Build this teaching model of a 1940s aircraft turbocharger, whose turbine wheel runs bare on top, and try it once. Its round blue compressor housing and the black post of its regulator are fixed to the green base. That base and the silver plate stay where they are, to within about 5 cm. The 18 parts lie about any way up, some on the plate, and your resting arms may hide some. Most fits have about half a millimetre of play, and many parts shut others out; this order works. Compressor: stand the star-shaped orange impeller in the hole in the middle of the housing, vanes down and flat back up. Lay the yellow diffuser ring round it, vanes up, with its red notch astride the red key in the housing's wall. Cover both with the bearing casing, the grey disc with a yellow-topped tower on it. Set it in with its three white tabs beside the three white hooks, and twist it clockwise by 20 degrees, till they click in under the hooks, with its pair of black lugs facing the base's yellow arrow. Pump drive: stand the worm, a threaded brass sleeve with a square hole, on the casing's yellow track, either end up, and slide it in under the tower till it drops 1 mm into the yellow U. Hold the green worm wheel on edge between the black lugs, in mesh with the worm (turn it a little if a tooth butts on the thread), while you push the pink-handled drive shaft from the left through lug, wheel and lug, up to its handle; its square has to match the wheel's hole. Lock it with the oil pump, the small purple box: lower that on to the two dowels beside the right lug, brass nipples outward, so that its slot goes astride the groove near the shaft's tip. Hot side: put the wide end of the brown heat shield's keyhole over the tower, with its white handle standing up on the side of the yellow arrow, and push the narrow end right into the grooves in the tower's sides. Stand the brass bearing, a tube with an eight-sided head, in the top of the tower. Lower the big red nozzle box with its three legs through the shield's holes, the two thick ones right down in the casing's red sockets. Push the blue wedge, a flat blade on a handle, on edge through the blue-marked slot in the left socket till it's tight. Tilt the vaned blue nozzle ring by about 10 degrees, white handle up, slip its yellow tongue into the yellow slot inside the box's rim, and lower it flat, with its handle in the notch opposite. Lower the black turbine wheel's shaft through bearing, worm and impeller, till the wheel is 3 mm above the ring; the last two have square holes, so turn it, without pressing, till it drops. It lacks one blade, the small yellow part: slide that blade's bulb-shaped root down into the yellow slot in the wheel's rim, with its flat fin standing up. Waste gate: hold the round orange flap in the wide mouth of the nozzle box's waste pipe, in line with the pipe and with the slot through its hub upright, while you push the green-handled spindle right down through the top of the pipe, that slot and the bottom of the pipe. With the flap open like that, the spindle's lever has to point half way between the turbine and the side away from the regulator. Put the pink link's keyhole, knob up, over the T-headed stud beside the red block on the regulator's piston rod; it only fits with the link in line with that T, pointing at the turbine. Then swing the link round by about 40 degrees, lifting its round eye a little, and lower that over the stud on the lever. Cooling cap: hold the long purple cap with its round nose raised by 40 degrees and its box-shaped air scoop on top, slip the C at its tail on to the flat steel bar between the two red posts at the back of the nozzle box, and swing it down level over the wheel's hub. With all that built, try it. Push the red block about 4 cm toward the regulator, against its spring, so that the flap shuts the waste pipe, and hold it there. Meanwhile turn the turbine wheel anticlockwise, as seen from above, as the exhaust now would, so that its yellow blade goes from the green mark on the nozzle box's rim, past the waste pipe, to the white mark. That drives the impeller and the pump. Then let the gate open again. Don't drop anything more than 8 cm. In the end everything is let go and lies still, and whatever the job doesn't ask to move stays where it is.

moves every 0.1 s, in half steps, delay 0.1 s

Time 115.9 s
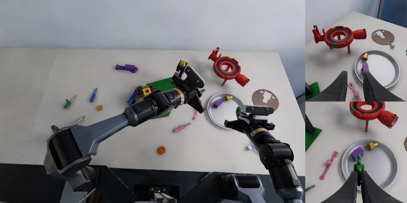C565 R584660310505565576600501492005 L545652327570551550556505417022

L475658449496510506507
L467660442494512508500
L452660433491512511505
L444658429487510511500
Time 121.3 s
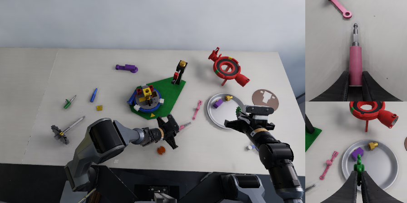C565 R584660310505565576600502492005 L530715307562571532546500411015

R466486532511490509495 L465452486
R427474562523480515496 L430450470498500506490
R395468588529470520495 L401454457498500506490
R369474597531470524495 L377464459504502508490
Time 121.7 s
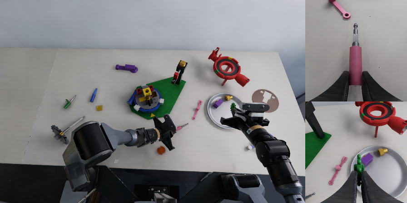C565 R574658317493559581600508502005 L521707302561573531545500411015

R361480596530472528495 L370472465509504510490
R353490586528478528495 L380468499522510507490
R356496572525480525495 L392460530532516504490
R399496550519490517495 L436468530528514500490
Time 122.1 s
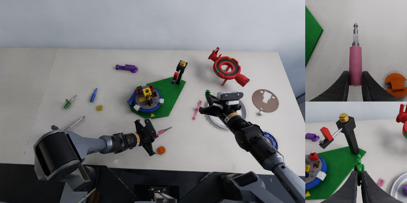C565 R550661330471548583595522521005 L500702300559573535542509410015

R402504540521496511496 L438468534530514502490
R388518536520496507496 L424468542534514504490
R379544523524498497496 L404468539537516508490
R387558512527504488496 L401474526537518512490
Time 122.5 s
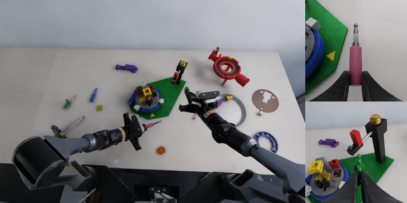C565 R532666334465540585593524527005 L487697307561567543536525410015

R398570502527508482496 L406482511533516514490
R404576495525512479496 L410486505529514514490
R399576492523508479496 L428496530519508513490
R395578492521504481496 L445504557511502511490
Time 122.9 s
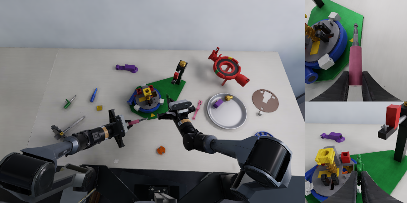C565 R514682332472535590596510526005 L472695310560564548527541413015

R406570497515500487496 L465516592502498506490
R416562503511498489496 L476524616496494504490
R444540509508498494496 L488524599496496502490
R467522514 L490522575
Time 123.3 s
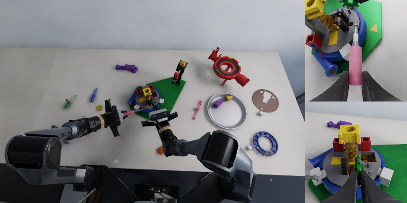C565 R500695331473533591596502527005 L468698326558565549527541413015

R485506511 L490518541
R492496508 L493510518
R496492506 L494504508
R496492506 L494502506
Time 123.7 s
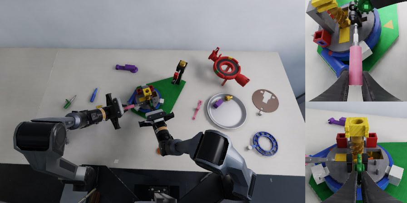C565 R499696332474533591596501527005 L468699330558566549527541413015

R494492506 L494502506
R496492506 L494502506
R496494504 L494502504
R498496502 L496502502
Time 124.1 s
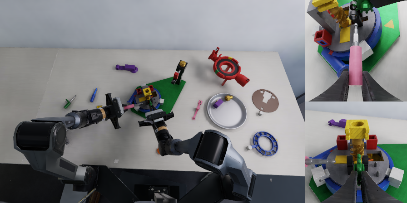C565 R498696332474531591596501527005 L468699331558566549527541413015

hold
hold
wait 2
R496506504496500498496
R492510508494498496496
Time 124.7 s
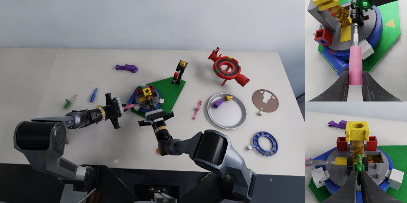C565 R498695333474530592596501527005 L467700331557566549528541413015

R492510508494500498496
R498510508
R501510510
R501510510
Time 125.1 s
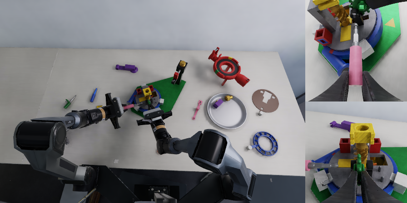C565 R496695334473531591596500528005 L467700331557566549528541413015

R501512510
R501512510496500500496
R501512510
R501512510
R503512510
R503510510
R503512510
R503512510
R503510510
R503512510
R503512510
R503512510
R503512510
R503512510
R503512510
R502508506498502500496
R502504504
R502502500
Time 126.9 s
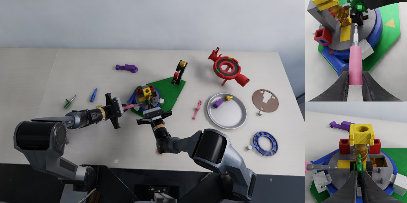C565 R496695334473531591596500528005 L467700331557566549528541413015

R504500496500502502496
R506504496
R508508496498502500496
R508510496
R508510496
R508510496
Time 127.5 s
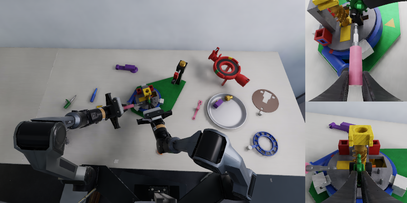C565 R496695335474530592596500528005 L467700331557566549528541413015

R508508496
R508508496
R508508496
R508508496
R506506496
R502504498
hold
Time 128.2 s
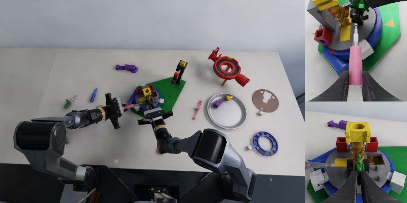C565 R497696334475531592596500527005 L467700331557566549528541413015

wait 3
R498502500498500498495
R498502502
R498502504
R494500508498498498496
R493500510
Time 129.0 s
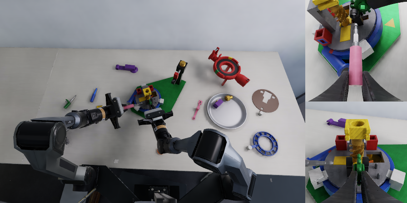C565 R498697334475532591596500527005 L467700331557566549528541413015

R491498513
R493496516
R495496514
R497496510
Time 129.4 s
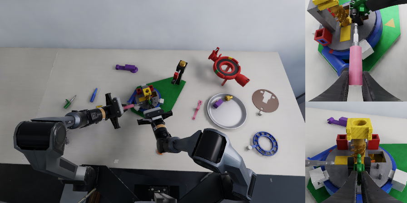C565 R497697335475533591596500527005 L467700331557566549528541413015

R496496508
R494496508
R496496508
R496496506
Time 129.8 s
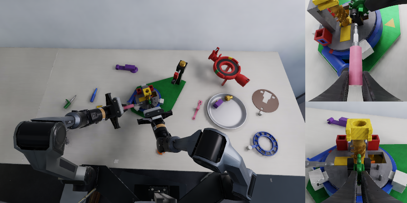C565 R497697335474533591596500527005 L467700331557566549528541413015

R498498504
hold
hold
hold
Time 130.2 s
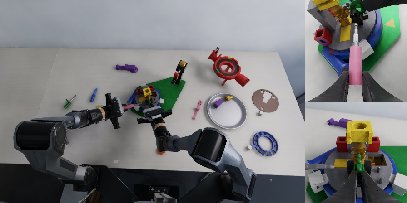C565 R496697336474533591596499528005 L467700331557566549528541413015

hold
R498500504502500502496
R496500508
R497502510
R497500510
R498500506
R498498504
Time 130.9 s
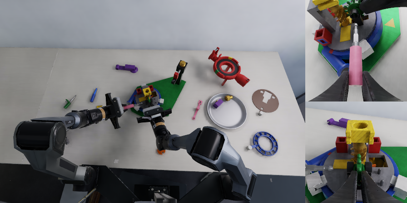C565 R496697337474532591596499528005 L467700331557566549528541413015

hold
hold
hold
hold
R500498500502502504496
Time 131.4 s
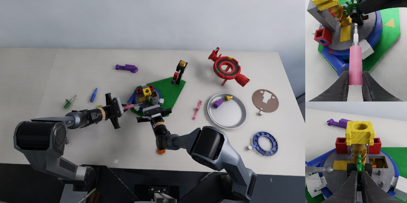C565 R496697338474532591596499528005 L467700331557566549528541413015

R500496502502502506496
R502498500
R502500500502500500496
hold
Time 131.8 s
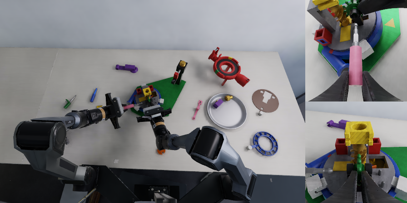C565 R496697338474531591596501527005 L467700331557566549528541413015

hold
hold
hold
hold
R502498498
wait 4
L511500511510500499490
L521498521520502501490
